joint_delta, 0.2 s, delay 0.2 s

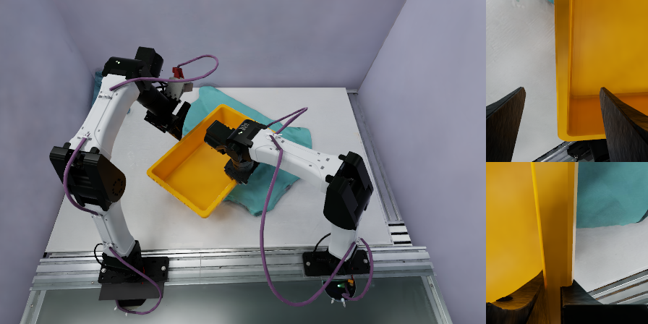R joints 52 107 95 -71 14 92, 235 -9 131, 25 -7 -97, -63 -77 -11, 5. L joints -13 112 118 -82 17 21, 366 188 210, 16 -33 -93, -60 -78 18, 65. Camera -121 -5 853, 50 -3 -86, -3 -100 1

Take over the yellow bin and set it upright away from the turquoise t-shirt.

R505483497519514508495 L495501510489498509499
